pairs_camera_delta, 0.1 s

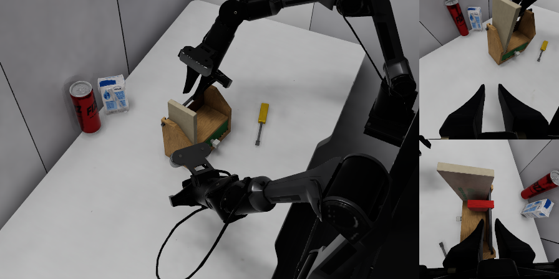R -43 -113 1220, -44 81 39, -79 -56 26, 17. L -30 96 1080, -29 -3 96, 92 -29 26, 26. Camera 1023, 0 -64 -77

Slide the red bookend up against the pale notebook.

R: position x=-2 y=-1 z=-2 rotation rx=+0.3 ry=-0.5 rz=+0.4 | L: position x=+2 y=-1 z=+1 rotation rx=+1.1 ry=+0.8 rz=-0.7 grip=+1
